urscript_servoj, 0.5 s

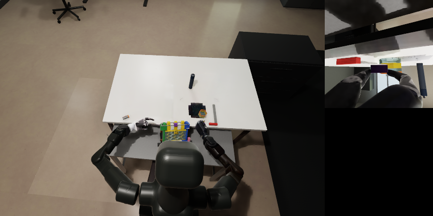R joints -33 -36 45 10 -117 -2 10, 561 -239 35, 79 -36 -49, 43 90 2, 28, tips -10 85 173, -11 133 186, -17 88 124, -37 96 123, -56 103 119. L joints -41 48 -43 16 -77 21 -24, 479 152 168, -13 -95 28, 83 -26 -49, 52, tips -11 86 167, -12 158 169, 6 108 114, 22 106 114, 43 109 112. Camera -90 49 1281, 53 3 -85, 6 -100 1
servoj([-0.5761, -0.6231, 0.7818, 0.1679, -2.0467, -0.0278, 0.1680]) # right
rq_move(185) # right
set_thumb([-0.010, 0.085, 0.173]) # right
set_index([-0.011, 0.133, 0.186]) # right
set_middle([-0.017, 0.088, 0.124]) # right
set_ring([-0.037, 0.096, 0.123]) # right
set_little([-0.056, 0.103, 0.119]) # right
servoj([-0.7127, 0.8303, -0.7487, 0.2798, -1.3462, 0.3699, -0.4142]) # left
rq_move(124) # left
set_thumb([-0.011, 0.086, 0.167]) # left
set_index([-0.012, 0.158, 0.169]) # left
set_middle([0.006, 0.108, 0.114]) # left
set_ring([0.022, 0.106, 0.114]) # left
set_little([0.043, 0.109, 0.112]) # left

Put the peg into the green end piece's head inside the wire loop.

servoj([-0.7470, -0.8953, 0.7186, 0.0410, -1.4260, -0.2983, 0.1924]) # right
rq_move(255) # right
set_index([-0.011, 0.132, 0.186]) # right
rq_move(109) # left
